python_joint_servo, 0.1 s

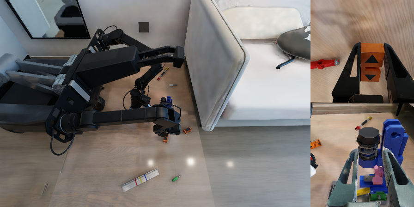R joints 15 97 -55 -43 72 -72, 314 -80 205, 0 100 -3, 100 -1 0, 29. L joints -61 131 -74 -24 50 -4, 126 -53 76, -5 -9 -100, -41 -91 10, 26. Camera 287 -663 980, -2 61 -79, 100 5 1
right.servo_j([0.261, 1.690, -0.963, -0.742, 1.265, -1.258])
right.gripper.move(0.029)
left.servo_j([-1.065, 2.290, -1.296, -0.420, 0.879, -0.078])
left.gripper.move(0.026)

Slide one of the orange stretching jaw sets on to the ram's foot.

right.servo_j([0.289, 1.601, -0.878, -0.694, 1.072, -1.264])
right.gripper.move(0.042)
left.servo_j([-1.044, 2.185, -1.183, -0.459, 0.842, -0.327])
left.gripper.move(0.000)
